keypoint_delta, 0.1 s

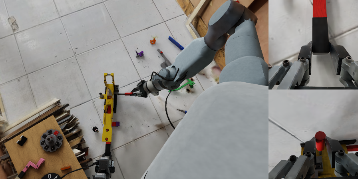R -13 1142 361, -62 78 -1, -1 -3 -100, 17. L -136 1163 44, 1 72 70, 100 0 -2, 26. Camera 1181, 0 95 32, 100 0 0

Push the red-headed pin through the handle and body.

R494517514500499491499500524 L498500521474501501526501500
